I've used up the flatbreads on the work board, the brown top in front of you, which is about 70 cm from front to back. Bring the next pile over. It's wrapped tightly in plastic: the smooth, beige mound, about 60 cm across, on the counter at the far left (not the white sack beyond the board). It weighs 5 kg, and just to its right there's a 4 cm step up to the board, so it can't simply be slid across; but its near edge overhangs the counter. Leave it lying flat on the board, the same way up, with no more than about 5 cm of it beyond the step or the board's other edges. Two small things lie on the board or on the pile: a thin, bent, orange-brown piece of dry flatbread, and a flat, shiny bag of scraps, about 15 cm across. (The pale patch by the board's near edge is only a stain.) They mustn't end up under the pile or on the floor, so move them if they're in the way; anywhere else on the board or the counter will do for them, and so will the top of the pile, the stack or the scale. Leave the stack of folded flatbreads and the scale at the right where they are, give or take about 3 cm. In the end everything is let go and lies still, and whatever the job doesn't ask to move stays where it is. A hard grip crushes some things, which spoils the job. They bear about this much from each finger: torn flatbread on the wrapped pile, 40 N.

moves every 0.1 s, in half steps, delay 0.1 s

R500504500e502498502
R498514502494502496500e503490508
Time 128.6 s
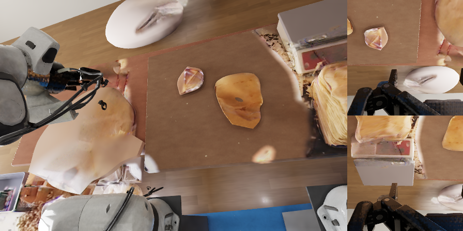C558 R586594344499589546400502493088e577548195 L409594337499588547400500497087e423550188

R494530502489504491500e507480519
R490544505483504485500e512468531
R488552505481504481500e515462539
R488558503480506476500e516456547
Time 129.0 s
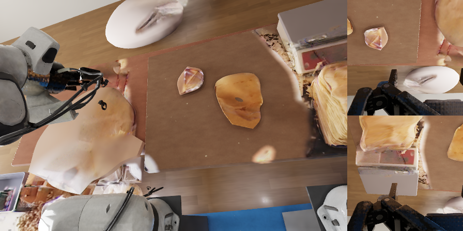C558 R585601344507593537401510494088e578544199 L409594337499588547400500497087e423550188

R486564503480506470500e516454557
R484568503481504464500e513450567
R480570502483502461500e508450577
R476568504487498459500e504452585
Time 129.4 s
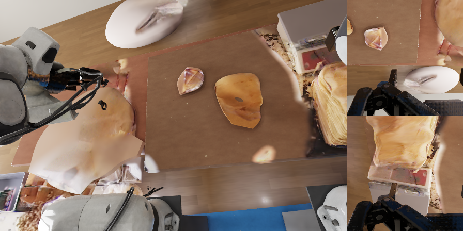C558 R582616344529593523405531494088e580535211 L409594337499588547400500497087e423550188

R473564508493494457500e499456590
R465564509499490456500e491460596
R457562511503486456500e482464599
R447562512509480459500e474472602
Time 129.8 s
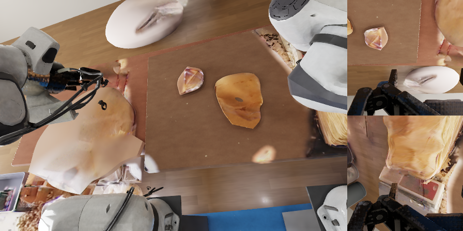C558 R575630344556580522421559486088e579526229 L409594337499588547400500497087e423550188

R437560513513474463500e468480600
R425562508516466469500e463488595
R413564503520462475500e457494591
R406566497519460483500e451502585
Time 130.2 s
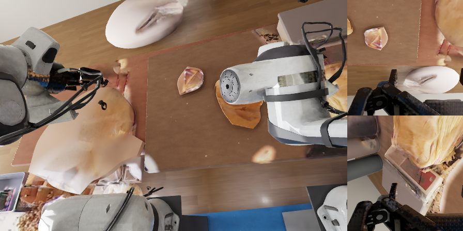C558 R561644346567561543442579477088e572522250 L409594337499588547400500497087e423550188

R401572486517458491500e446508580
R397570478516458499500e445514570
R400568466514458503500e445518562
R405566457510460507500e446520554
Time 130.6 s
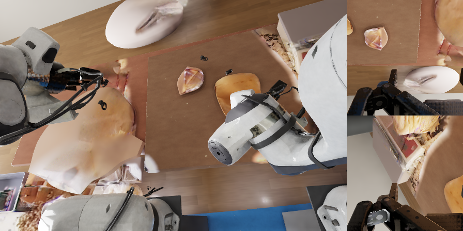C558 R539659342551552568455584471088e562524265 L409594337499588547400500497087e423550188

R411562451505464510500e450522546
R422558450501468512500e455522539
R433550453501474510500e460522531
R449538458501480510500e466518523
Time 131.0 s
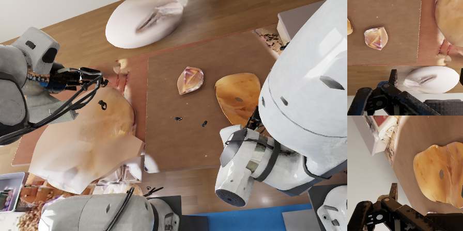C558 R521672331528553580458582461088e552528274 L409594337499588547400500497087e423550188

R462528467499486508500e477514516
R479514482498490504500e489506507
R492504495e496502504
hold
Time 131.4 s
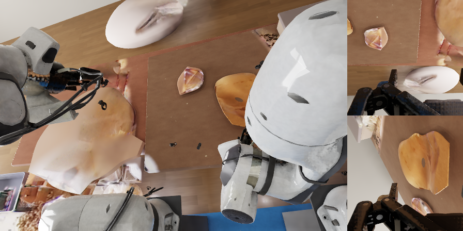C558 R514676325518554582458580457088e548530277 L409594337499588547400500497087e423550188

hold
hold
hold
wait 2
R495528510506504500460
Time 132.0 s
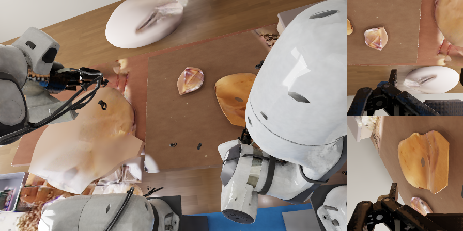C558 R514676325518554582458580456088e546532278 L409594337499588547400500497087e423550188

R489554517510508499460
R484574523512512497460
R480568527512510497468
R482556525512508497478
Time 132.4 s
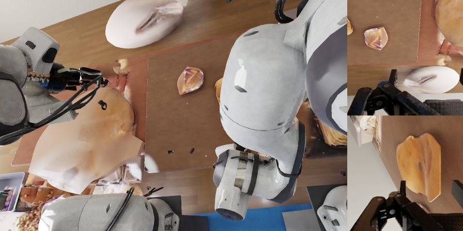C558 R513687328523549584456583464061e536543290 L409594337499588547400500497087e423550188

R484558521512508497487
R492548527510506497500
R500534532506504498500
R507518535
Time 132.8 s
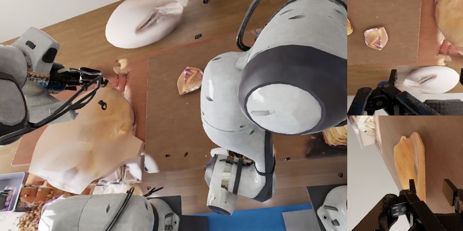C558 R510698333528542586456586473044e526557298 L409594337499588547400500497087e423550188

R510516533
R510520533
R510522533
R504514520
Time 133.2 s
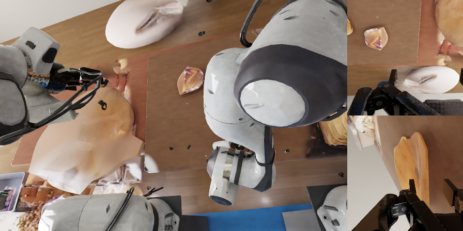C558 R513701340529542586456586473044e526559301 L409594337499588547400500497087e423550188

R502506506
R498500498500498500460
R498498498500500498460
R502498500500500500460
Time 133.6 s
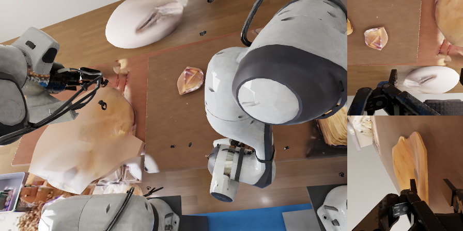C558 R513703342528542586456586473036e526561302 L409594337499588547400500497087e423550188

R502498502500500500469
R500500500500500500478
R500502500500500500488
hold
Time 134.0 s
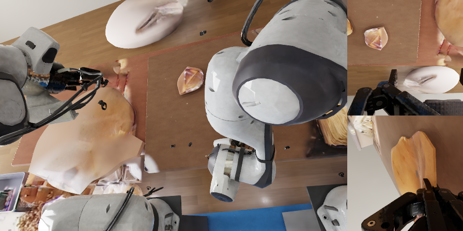C558 R513702342529542586456586473004e526560302 L409594337499588547400500497087e423550188

hold
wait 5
R500484504
R500470506
R503452514
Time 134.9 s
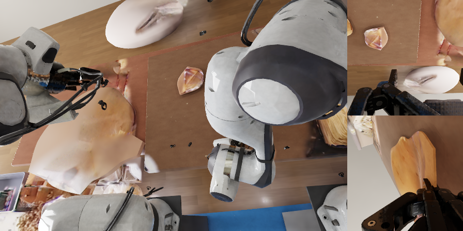C558 R513701342529542586456586473004e527559301 L409594337499588547400500497087e423550188

R509446519
R513436537
R516430549
R516426555
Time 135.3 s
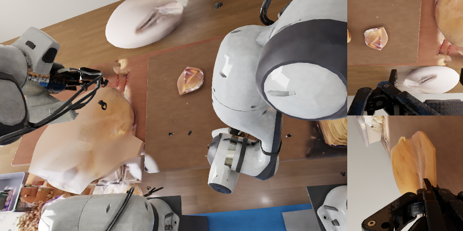C558 R514690349529541586456586474004e534550298 L409594337499588547400500497087e423550188

R518428554
R516428551
R516428551
R516428551
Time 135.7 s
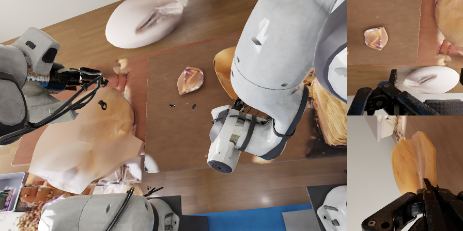C558 R517675361529542586456586474004e545538292 L409594337499588547400500497087e423550188

R516430551
R510458529
R506488506
R501506492
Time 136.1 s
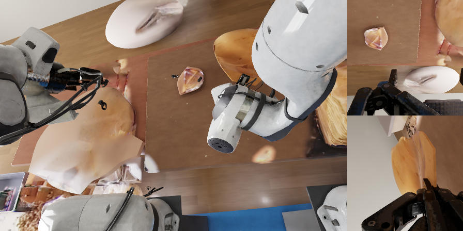C558 R519663369529542586456585473004e553532286 L409594337499588547400500497087e423550188

hold
R500496500
R502496500
hold
hold
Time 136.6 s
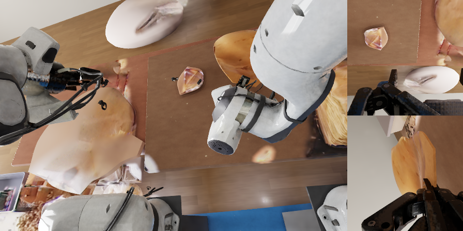C558 R519664369529542586456586473004e552532287 L409594337499588547400500497087e423550188

hold
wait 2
R523500520500508500497
R545502540498518500497
R556506552498522500497
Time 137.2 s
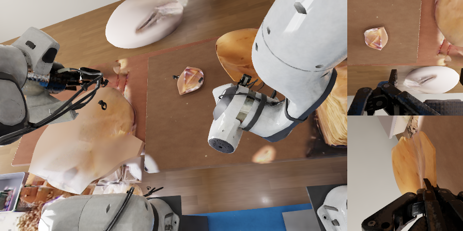C558 R522663371532541585455586475004e553532287 L409594337499588547400500497087e423550188

R546508550496520500497
R547506544498520500497
R549502546498520500497
R551506546498520500497
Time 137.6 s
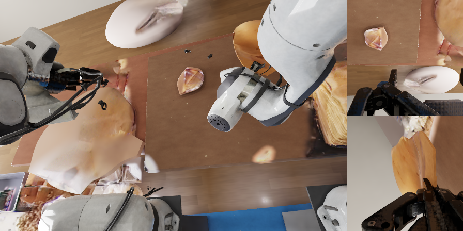C558 R534664381545542579452586481004e555534293 L409594337499588547400500497087e423550188

R549506548498520500497
R547506548498520500497
R549504548498522500497
R551506546498522500497
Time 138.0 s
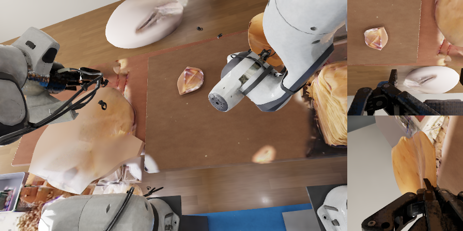C558 R545664391556543571450586488004e556537298 L409594337499588547400500497087e423550188

R549506546498520500497
R549506546498520500497
R549504548498520500497
R546504550496520500497
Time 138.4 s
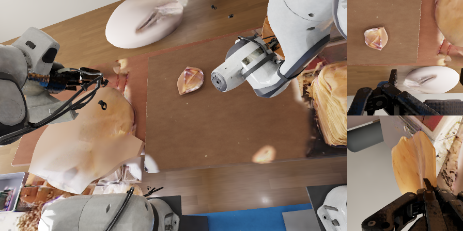C558 R556665401566543561448585495004e558541304 L409594337499588547400500497087e423550188

R549504548498520500497
R549504548498522500497
R547506546498520500497
R547506548498520502497
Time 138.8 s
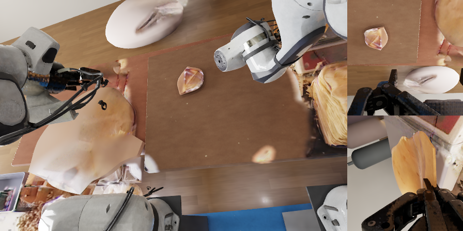C558 R567665411574544550448585502004e560546311 L409594337499588547400500497087e423550188

R549504548498520500497
R549504548498522500497
R547506548498522500497
R547506548498520500497
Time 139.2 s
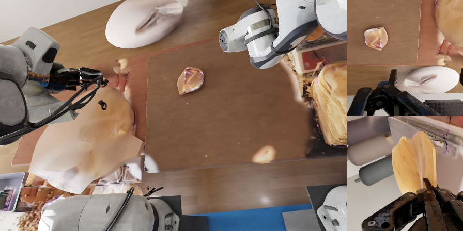C558 R578666420581545538449585509004e562553317 L409594337499588547400500497087e423550188

R548504550498520500497
R549506548498520500497
R547506548498522500497
R541506543498518500497
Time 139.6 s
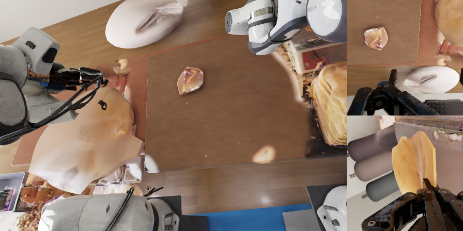C558 R589666430586545525451585516004e564562324 L409594337499588547400500497087e423550188

R529518534498514500497
R518530523498510500497
R509526513
R501520508
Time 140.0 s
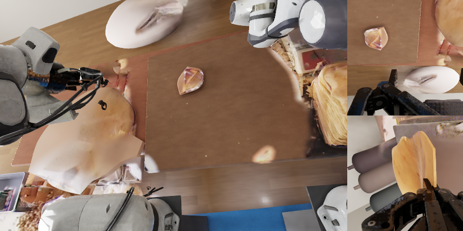C558 R595670436588545517452586520004e565572330 L409594337499588547400500497087e423550188

R498516500
R496522500
R498522502
R498516504
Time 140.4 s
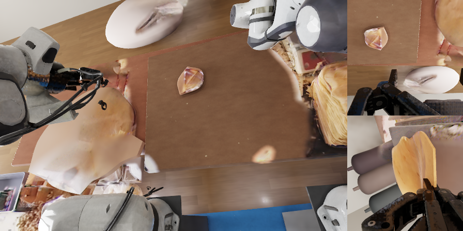C558 R596674436588545516452586519004e564575331 L409594337499588547400500497087e423550188

R498508504
R498510504
R498514504
R500516504
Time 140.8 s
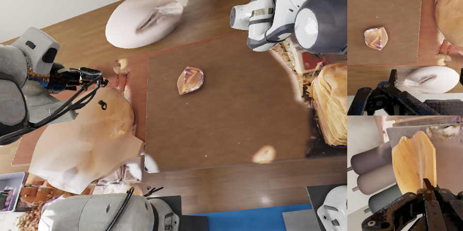C558 R595676436588545516452586519004e564577331 L409594337499588547400500497087e423550188

R500510504
R500504504
R498502502500500500540
R498502502500500500540
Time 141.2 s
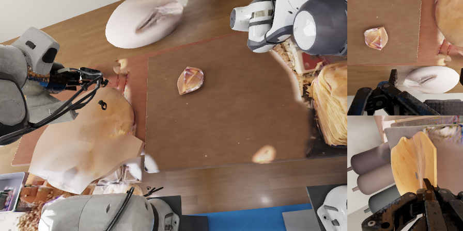C558 R595678436588545516453586520005e564578332 L409594337499588547400500497087e423550188

R500502502500500500538
R500502500500500500529
R500500500500500502520
R498500500500500502511
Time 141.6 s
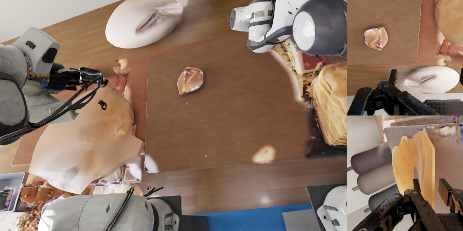C558 R595678437588545516453586520037e564578332 L409594337499588547400500497087e423550188

hold
hold
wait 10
R474486494
R449474490
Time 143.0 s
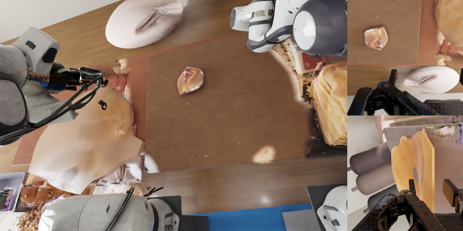C558 R595678437587546516452585520044e564578332 L409594337499588547400500497087e423550188

R457474489
R457484489502502500517
R455494489504504506517
R451490490504504506515
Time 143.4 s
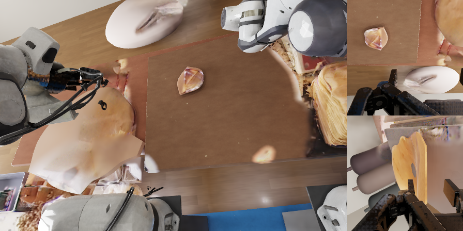C558 R585674435587547516451584521051e561575330 L409594337499588547400500497087e423550188

R447490488505508508506
R443504488509510515500
R433506485509510517500
R457502489505506508500
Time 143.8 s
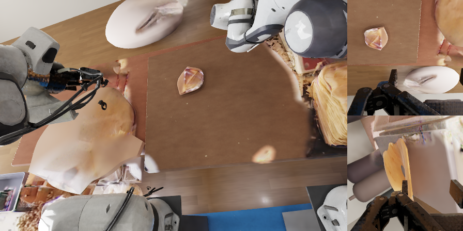C558 R572673432583554514444578528062e558574329 L409594337499588547400500497087e423550188

R459500489505508508500
R447506490507510515500
R429504487509510517500
R457502491505508508500
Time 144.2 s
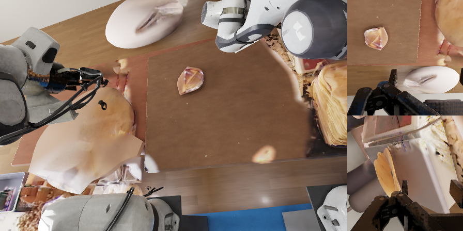C558 R561674429578561512439571536062e556573328 L409594337499588547400500497087e423550188

R461504489505508508500
R447506490507510515500
R427504484509510517500
R457500491505506508500
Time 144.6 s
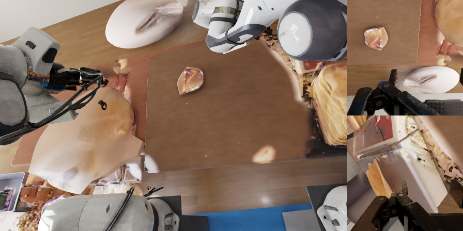C558 R549675427573568511435562543062e554573328 L409594337499588547400500497087e423550188

R463502491505506510500
R449506490509510515500
R429504485509510517500
R455500489505506508500
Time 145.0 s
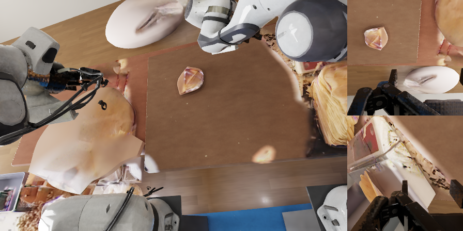C558 R538675425566574511432553551062e553573327 L409594337499588547400500497087e423550188

R461502491505506510500
R449506490507510515500
R429504485509510517500
R457502489505506508500
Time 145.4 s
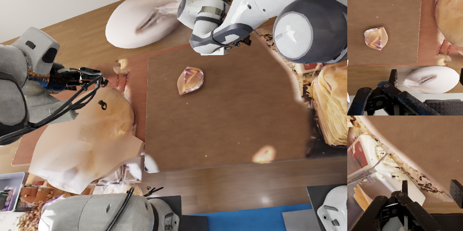C558 R527676422559580511431543557062e551572326 L409594337499588547400500497087e423550188

R461504491505506510500
R449506490509510515500
R427504484509510517500
R457504487505506508500
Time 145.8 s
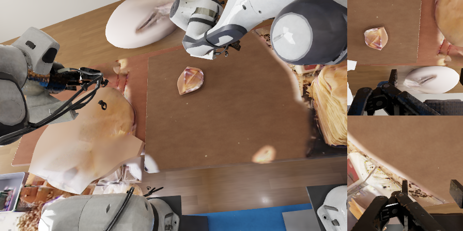C558 R515676420552585513430533564062e549572325 L409594337499588547400500497087e423550188

R460504493505506510500
R448506492509510515500
R429506485509510517500
R457504487505506508500
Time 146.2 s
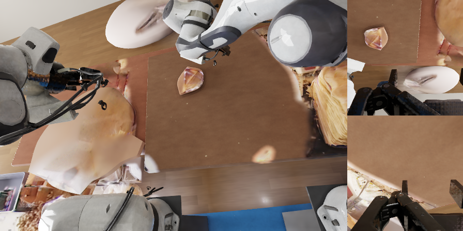C558 R504677417544589514432523570062e548572324 L409594337499588547400500497087e423550188

R460506493505506510500
R446506492507510515500
R429506485509510517500
R457504489505506508500
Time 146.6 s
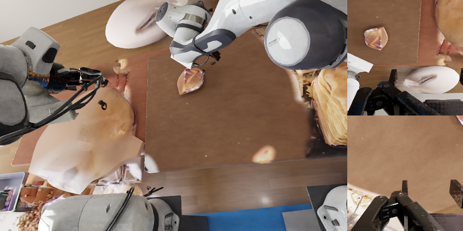C558 R492678415536592517435512575062e546572324 L409594337499588547400500497087e423550188

R460506493505506510500
R446508492509510515500
R427506484511510517500
R457504489505506508500
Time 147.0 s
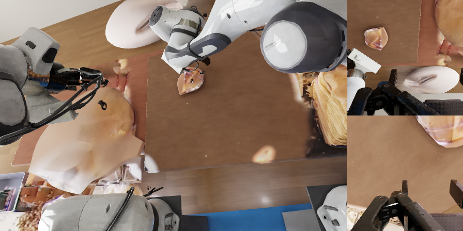C558 R481678412528594520439502579062e544572323 L409594337499588547400500497087e423550188

R462504495505506510500
R448506494509508515500
R427508484511508517500
R457506489505506508500
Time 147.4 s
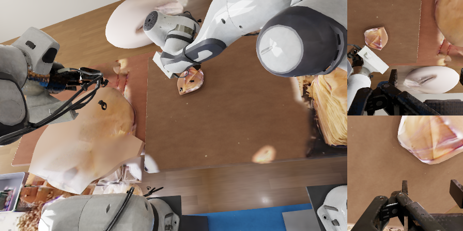C558 R469679410520595524443491582062e542573322 L409594337499588547400500497087e423550188

R460506497505506510500
R448506498509510515500
R431508485509510515500
R457504489508506507500
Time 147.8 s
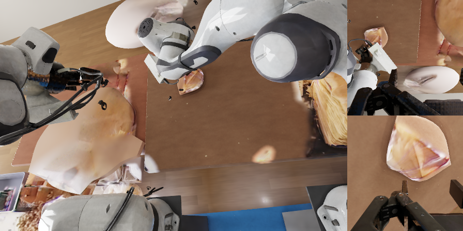C558 R458679407512595528450482585062e539574321 L409594337499588547400500497087e423550188

R470502500506504506500
R472504502505504508500
R466506495505504508500
R472504496506504506500
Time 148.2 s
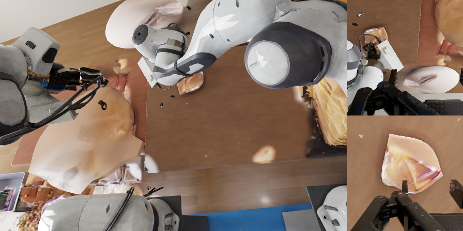C558 R450680405507595531455476586062e536575320 L409594337499588547400500497087e423550188

R480502500504504504500
R486504503504502502500
R484504501504502502500
R484504499
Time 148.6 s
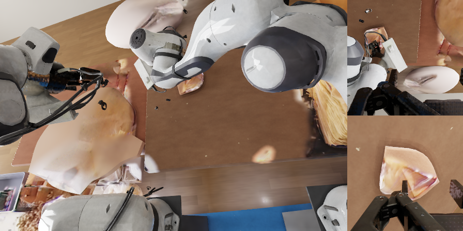C558 R446680405504594533458472586062e534577319 L409594337499588547400500497087e423550188

R486502501502502502500
R488504501502502504500
R492504501
R498504502
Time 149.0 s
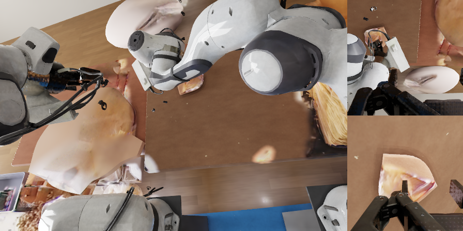C558 R443680404502594534459470586062e533577319 L409594337499588547400500497087e423550188

hold
hold
hold
hold
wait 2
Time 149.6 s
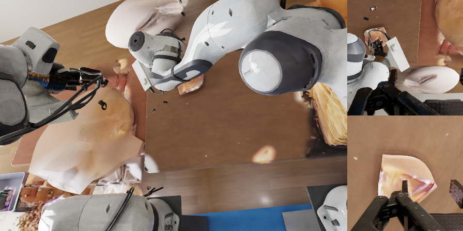C558 R443680404502594534459470586062e533578319 L409594337499588547400500497087e423550188

hold
R486526497494498506500
R472554494485496513500
R470562496481496517500
R472556502481494517500
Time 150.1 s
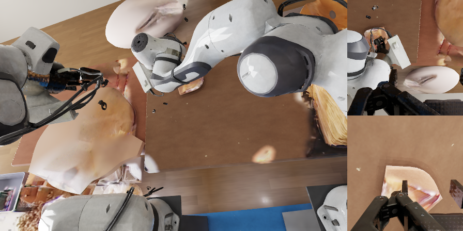C558 R440688403497596528460473588062e533584321 L409594337499588547400500497087e423550188

R466550495481494517500
R466550493483496517500
R474558496483496515500
R476556498483494515500
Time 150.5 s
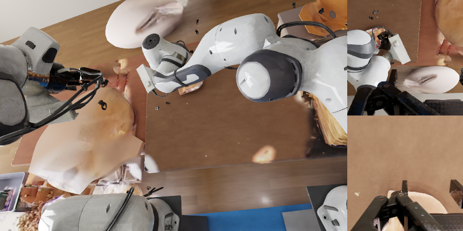C558 R434700402485598515459480589062e532598323 L409594337499588547400500497087e423550188

R482542499487496509500
R486544497490498505500
R488546493488498503500
R506534504492498503500
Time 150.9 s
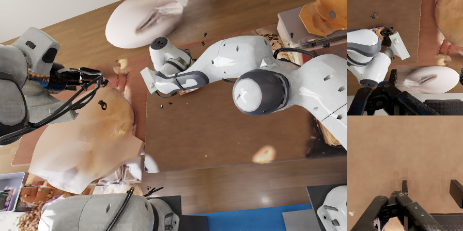C558 R431710402479598505458486590062e530612321 L409594337499588547400500497087e423550188

R517514511e506510502
R527508512
R535508515
R539508515
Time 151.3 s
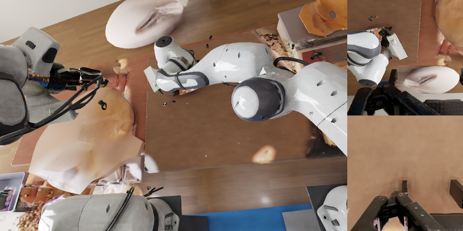C558 R434712404478597503458488590062e530617320 L409594337499588547400500497087e423550188

R547508518
R560508525
R500500500
R500500500
